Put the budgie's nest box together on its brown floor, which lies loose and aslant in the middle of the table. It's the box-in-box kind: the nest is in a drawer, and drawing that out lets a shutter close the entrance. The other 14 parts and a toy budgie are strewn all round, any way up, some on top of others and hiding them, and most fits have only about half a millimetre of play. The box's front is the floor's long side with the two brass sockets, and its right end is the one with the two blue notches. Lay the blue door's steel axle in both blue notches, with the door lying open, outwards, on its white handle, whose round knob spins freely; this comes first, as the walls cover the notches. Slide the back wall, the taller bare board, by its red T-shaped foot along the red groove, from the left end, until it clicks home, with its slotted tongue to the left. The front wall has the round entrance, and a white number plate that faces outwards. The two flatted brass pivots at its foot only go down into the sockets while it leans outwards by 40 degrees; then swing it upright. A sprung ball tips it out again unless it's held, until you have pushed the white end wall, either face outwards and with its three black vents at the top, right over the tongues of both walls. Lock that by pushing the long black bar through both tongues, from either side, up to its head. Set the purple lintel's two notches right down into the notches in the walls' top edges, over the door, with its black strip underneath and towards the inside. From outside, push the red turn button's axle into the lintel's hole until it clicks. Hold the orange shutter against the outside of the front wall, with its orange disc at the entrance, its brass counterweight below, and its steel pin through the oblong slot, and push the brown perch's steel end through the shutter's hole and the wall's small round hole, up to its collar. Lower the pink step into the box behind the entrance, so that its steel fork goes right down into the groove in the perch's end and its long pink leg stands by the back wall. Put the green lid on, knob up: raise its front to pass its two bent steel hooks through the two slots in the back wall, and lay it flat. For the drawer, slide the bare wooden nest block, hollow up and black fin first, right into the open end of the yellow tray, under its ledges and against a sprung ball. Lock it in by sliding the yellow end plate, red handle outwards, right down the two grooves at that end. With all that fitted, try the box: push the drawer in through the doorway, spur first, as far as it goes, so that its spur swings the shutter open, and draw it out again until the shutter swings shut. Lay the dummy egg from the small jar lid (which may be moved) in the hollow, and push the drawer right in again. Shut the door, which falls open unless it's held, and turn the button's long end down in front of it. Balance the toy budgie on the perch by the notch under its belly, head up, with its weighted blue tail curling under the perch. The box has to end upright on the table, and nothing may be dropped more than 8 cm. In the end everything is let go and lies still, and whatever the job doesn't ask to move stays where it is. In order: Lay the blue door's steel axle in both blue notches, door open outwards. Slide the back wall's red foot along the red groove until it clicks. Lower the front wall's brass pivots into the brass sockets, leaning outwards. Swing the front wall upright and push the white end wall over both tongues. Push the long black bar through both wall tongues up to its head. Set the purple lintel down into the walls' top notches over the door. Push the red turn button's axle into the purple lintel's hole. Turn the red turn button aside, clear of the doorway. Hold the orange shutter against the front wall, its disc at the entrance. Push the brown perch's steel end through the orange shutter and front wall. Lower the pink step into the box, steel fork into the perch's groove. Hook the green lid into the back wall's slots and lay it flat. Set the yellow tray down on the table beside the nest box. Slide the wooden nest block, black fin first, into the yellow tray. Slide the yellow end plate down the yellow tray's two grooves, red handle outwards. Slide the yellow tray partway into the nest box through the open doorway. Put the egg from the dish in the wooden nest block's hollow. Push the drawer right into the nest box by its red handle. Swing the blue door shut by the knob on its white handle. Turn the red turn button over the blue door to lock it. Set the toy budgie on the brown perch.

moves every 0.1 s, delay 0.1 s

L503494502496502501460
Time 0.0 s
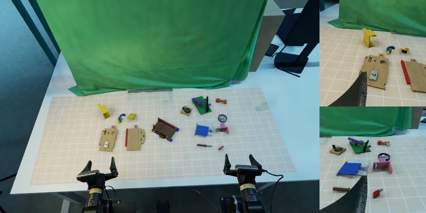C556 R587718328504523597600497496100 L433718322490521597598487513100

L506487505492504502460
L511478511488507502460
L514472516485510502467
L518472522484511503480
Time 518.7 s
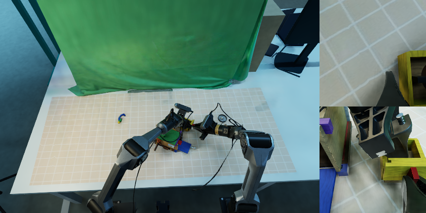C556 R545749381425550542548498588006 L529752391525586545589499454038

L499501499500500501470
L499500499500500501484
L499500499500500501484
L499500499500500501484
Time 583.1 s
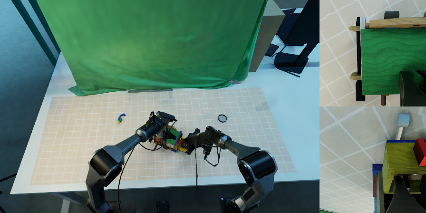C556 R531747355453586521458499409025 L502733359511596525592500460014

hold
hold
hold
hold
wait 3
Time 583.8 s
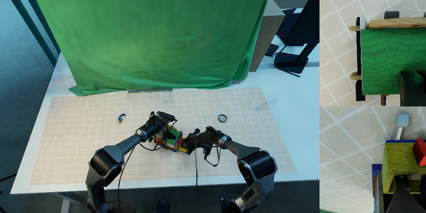C556 R531747355453586520458499409025 L502733359511596525592500460014

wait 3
R505492498
R510484495
R515476493502500499500
R520472493503499499500
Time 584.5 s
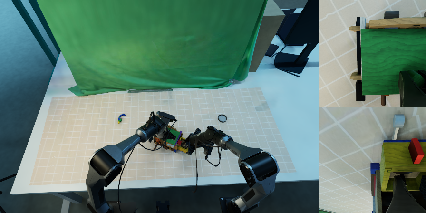C556 R531745354453586519459498409025 L502733359511596525592500460014

R528481499507497494500
R534491504509495490500
R540500510512493485500
R543503513514492482500
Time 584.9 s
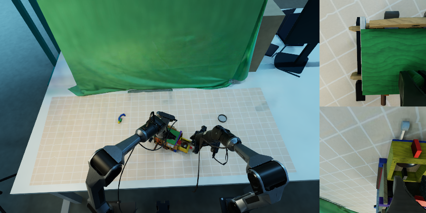C556 R540738354458587524462508408025 L502733359511596525592500460014

R543504516516490481500
R542503518517490481500
R540501518517488481500
R539500518516488480500
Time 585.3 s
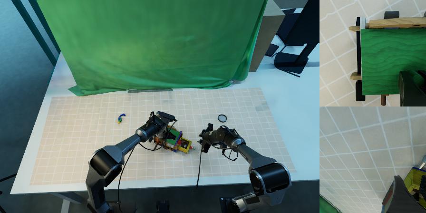C556 R552740359471590534476527407025 L502733359511596525592500460014

R537499518515487480500
R535498518515487480500
R533497517515486481500
R531497516514485481500
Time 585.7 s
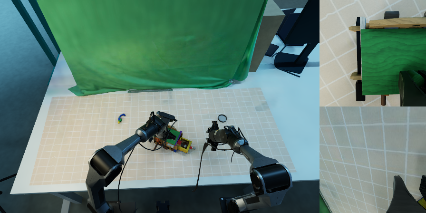C556 R563741365484588544496544410025 L502733359511596525592500460014

R528496515514484481500
R526495515513484481500
R523494514513483481500
R521494514512483481500
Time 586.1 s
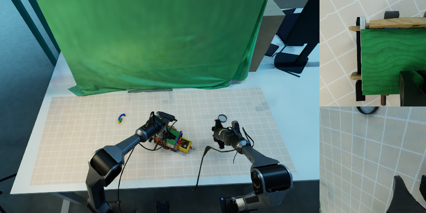C556 R571740369491585553517553417025 L502733359511596525592500460014

R518495513512482481500
R516495512511482481500
R513496511510481482500
R510496510510481482500
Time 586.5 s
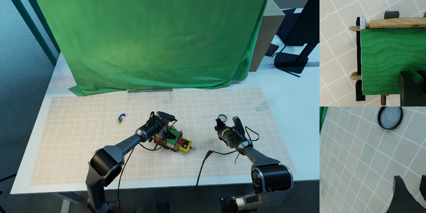C556 R577739373497578562544557431025 L502733359511596525592500460014

R507497509510480483500
R506497508510479483500
R503497506509479483500
R501497505509479484500
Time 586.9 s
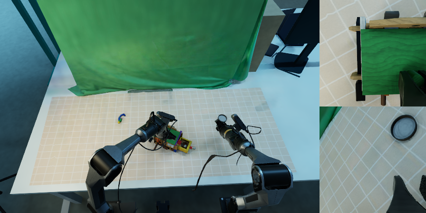C556 R579738376496572569567553448025 L502733359511596525592500460014

R497498504509478484500
R495499504508478485500
R493499502508477485500
R491499501508477486500
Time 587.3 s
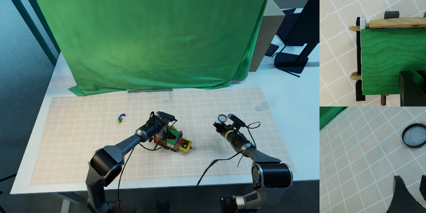C556 R579738377492567573584544469025 L502733359511596525592500460014

R489500498508477487500
R487501497508477488500
R484501495508476488500
R483502493508476489500
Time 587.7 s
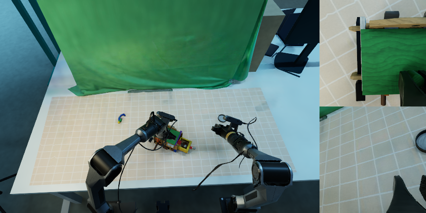C556 R577738377484564575593534491025 L502733359511596525592500460014

R481503491508475489500
R480503490508475490500
R477503487508475491500
R476503485508474492500
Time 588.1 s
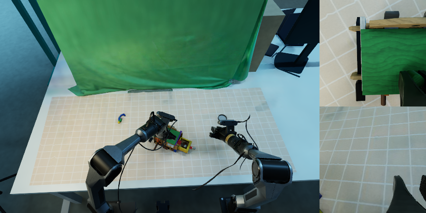C556 R572740374472561574596523517025 L502733359511596525592500460014

R475503483508474493500
R474504481507474494500
R473504478507474496500
R473503476508474497500
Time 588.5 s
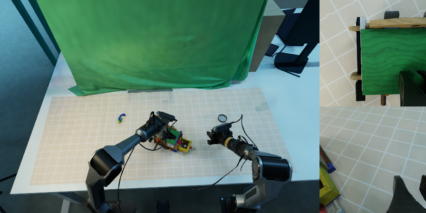C556 R564742368456559568587512547025 L502733359511596525592500460014

R472503473508474498500
R471502471508474499500
R470502470508474500500
R471501471508476501500
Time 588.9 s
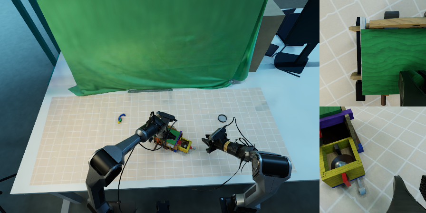C556 R556744360440556557571505570025 L502733359511596525592500460014

R478499477506482502500
R481499480505485502500
R482499482504488503500
R483499483504489503500
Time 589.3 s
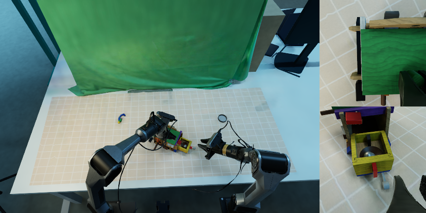C556 R550745353430553547556500583025 L502733359511596525592500460014

R485498485503490503500
R486498488503492503500
R486499490502493503500
R486500491502494503500
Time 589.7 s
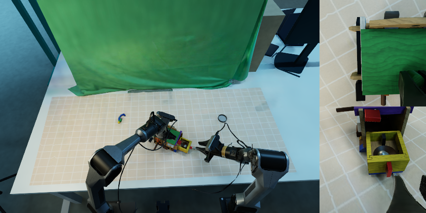C556 R547745350426552542549499587025 L502733359511596525592500460014

R487500492502495503500
R488500493502496503500
R490498494501497503500
R493497496501498503500
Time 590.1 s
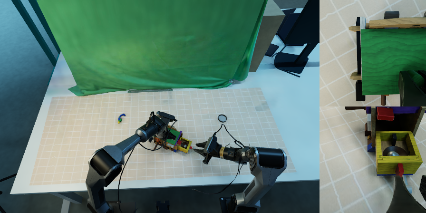C556 R545747348423551539544498590025 L502733359511596525592500460014

R495496497
R495496497
R495496497
R496496497
R497497498
